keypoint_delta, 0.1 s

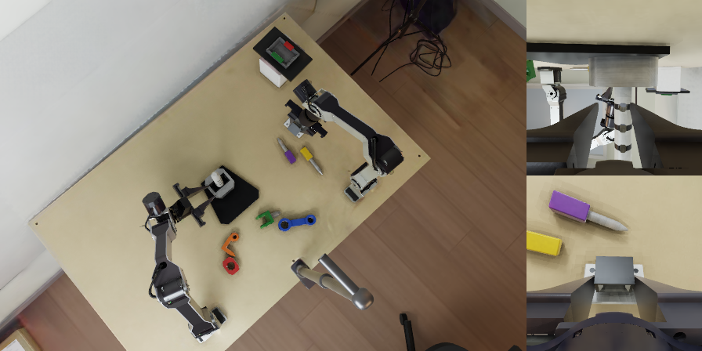R 119 1424 447, -30 95 -1, -76 -23 61, 40. L -179 1425 215, 78 28 56, -58 -1 81, 37. Camera 1495, 0 98 19, 100 0 0

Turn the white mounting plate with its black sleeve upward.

R510506528467486481495496471 L500500500497500504503500496
